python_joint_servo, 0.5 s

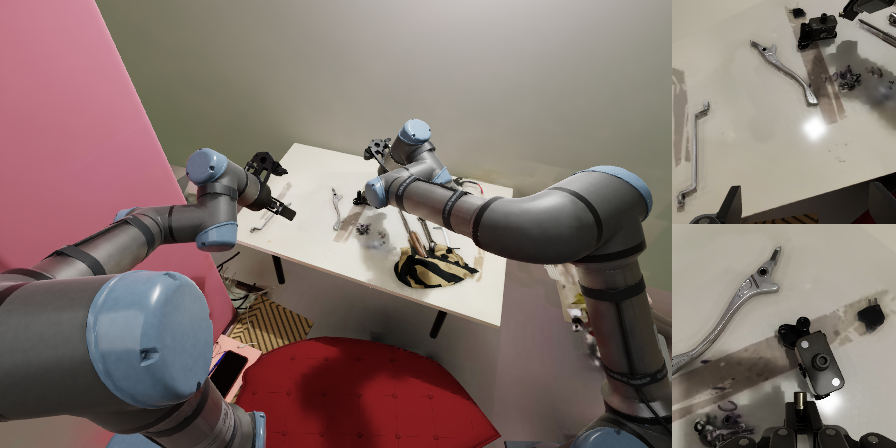R joints -59 -134 -73 -43 95 -13, 771 -51 102, 26 26 -93, 71 -71 0, 11. L joints -83 -92 -119 -33 68 37, 572 222 223, 45 -32 -84, -57 -82 0, 87. Camera -103 42 911, 67 3 -74, 3 -100 -2
right.servo_j([-1.034, -2.331, -1.270, -0.752, 1.661, -0.236])
right.gripper.move(0.011)
left.servo_j([-1.451, -1.604, -2.083, -0.574, 1.195, 0.639])
left.gripper.move(0.087)

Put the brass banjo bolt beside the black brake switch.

right.servo_j([-1.043, -2.761, -0.546, -0.907, 1.614, -0.078])
right.gripper.move(0.000)
left.gripper.move(0.088)
